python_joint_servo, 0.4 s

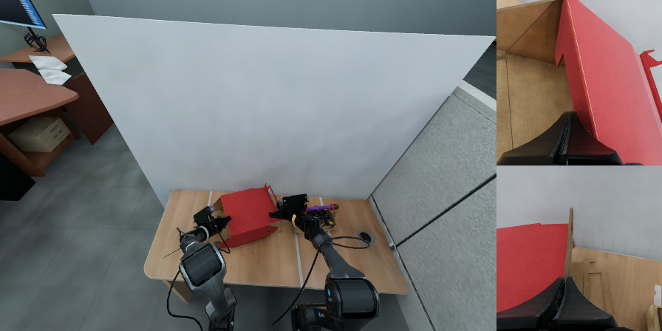R joints 5 82 -43 -94 -19 94, 377 -41 164, 73 42 -54, 37 -91 -19, 2. L joints 37 92 -33 -83 56 78, 323 186 102, 72 -48 -50, 7 -67 74, 0. Camera -120 79 924, 69 3 -72, 8 -100 3
right.servo_j([0.087, 1.437, -0.742, -1.638, -0.331, 1.636])
right.gripper.move(0.002)
left.servo_j([0.649, 1.605, -0.575, -1.442, 0.985, 1.365])
left.gripper.move(0.000)

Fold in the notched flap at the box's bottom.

right.servo_j([0.083, 1.436, -0.741, -1.639, -0.341, 1.634])
right.gripper.move(0.000)
left.servo_j([0.819, 1.680, -0.704, -1.256, 1.100, 1.377])
